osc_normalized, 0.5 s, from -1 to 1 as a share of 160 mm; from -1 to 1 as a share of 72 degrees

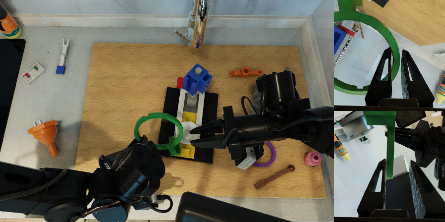R 348 43 190, -33 91 -25, -86 -19 47, 25. L 317 156 163, 75 5 -66, -43 80 -42, 8. Camera 194 62 706, 34 10 -93, 27 -96 0

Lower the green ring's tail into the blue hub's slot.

[0.000, 0.000, 0.000, 0.000, 0.000, 0.000, 0.47, -0.008, 0.002, 0.001, 0.001, 0.003, -0.005, 1.00]
